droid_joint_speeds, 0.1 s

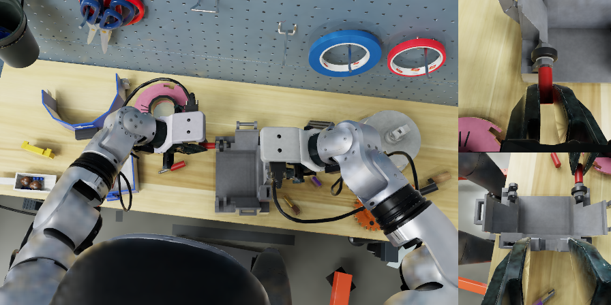R joints -52 -51 48 -1 12 24 63, 255 -71 145, -9 57 -81, 99 15 -1, 31. L joints -44 24 -29 51 3 -5 -58, 289 57 62, 9 -67 -74, -99 -14 1, 11. Camera 105 -19 811, 23 3 -97, 14 -99 0

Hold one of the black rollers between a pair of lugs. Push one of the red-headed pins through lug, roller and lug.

[-0.01, -0.01, 0.00, -0.02, 0.01, 0.01, 0.01, 0.63, 0.04, 0.02, 0.00, -0.07, 0.00, 0.03, 0.01, 1.00]
